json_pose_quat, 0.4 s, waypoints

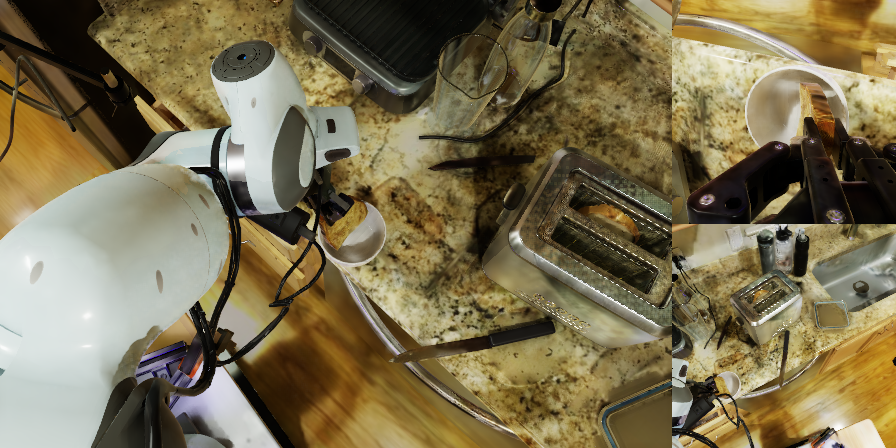R 395 178 114, 6 -31 -95, -26 91 -31, 14. Camera 238 -47 1018, 17 22 -96, 79 -61 0
{"arm": {"position": [0.395, 0.178, 0.114], "rotation": [0.010, -0.135, 0.978, -0.158], "gripper": 0.014}}

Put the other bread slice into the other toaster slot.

{"arm": {"position": [0.400, 0.159, 0.312], "rotation": [0.028, -0.105, 0.980, -0.166], "gripper": 0.013}}
